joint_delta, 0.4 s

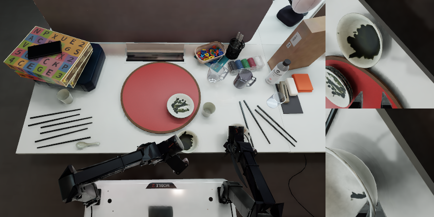R joints -4 65 32 -35 15 124, 234 -359 54, 32 -28 -90, -69 58 -43, 6. L joints -67 95 79 -47 -10 76, 187 -55 152, 29 -34 -89, -57 68 -45, 16. Camera 3 1 1024, 39 -2 -92, -2 -100 1

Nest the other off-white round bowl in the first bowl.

R508482518474518507494 L500500500500500500501
